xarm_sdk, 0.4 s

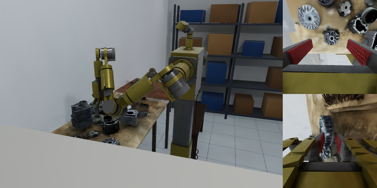R 618 -346 60, 68 11 -72, -71 -11 -69, 26. L 413 430 243, 0 -1 -100, 1 -100 1, 83. Camera -236 1391 773, 36 -87 -34, -93 -38 0
right.set_servo_cartesian([618.1, -346.2, 60.2, -136.3, 0.3, -81.2])
right.set_gripper_position(262)
left.set_servo_cartesian([413.0, 429.7, 242.8, 179.6, -0.1, 0.7])
left.set_gripper_position(850)

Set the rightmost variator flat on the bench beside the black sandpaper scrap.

right.set_servo_cartesian([602.2, -346.6, 79.3, -121.1, 0.3, -81.3])
right.set_gripper_position(147)
left.set_servo_cartesian([413.1, 429.5, 242.8, 179.6, -0.1, 0.7])
